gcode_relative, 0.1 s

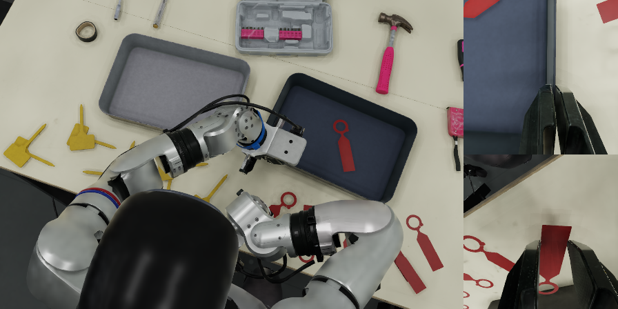R 175 -57 47, 11 -8 -99, 53 85 -1, 22. L 305 -68 39, 3 -54 -84, -98 13 -12, 3. Camera 15 -63 925, 29 9 -95, 30 -95 0

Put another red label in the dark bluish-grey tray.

T1 G91 G1 X0.1 Y-0.3 Z-0.4 A-0.2 B-0.2 C0.0 S0.0
T2 G91 G1 X0.0 Y0.0 Z0.0 A0.0 B0.0 C0.0 S0.0
